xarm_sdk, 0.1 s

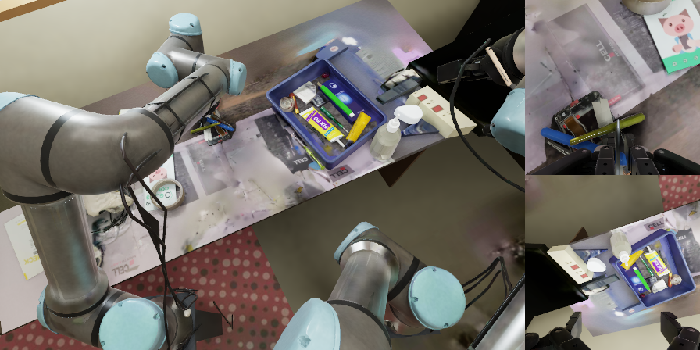R 375 -373 433, 48 -2 -88, 1 100 -2, 87. L 592 185 45, -23 6 -97, 24 97 0, 15. Camera -12 35 957, 39 -2 -92, -10 -100 -2
right.set_servo_cartesian([374.6, -373.4, 433.0, -178.8, 28.8, -179.8])
right.set_gripper_position(844)
left.set_servo_cartesian([592.3, 185.0, 45.1, -179.9, -14.0, 166.0])
left.set_gripper_position(141)

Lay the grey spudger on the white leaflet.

left.set_servo_cartesian([591.0, 183.9, 41.8, -179.9, -14.0, 165.6])
left.set_gripper_position(0)
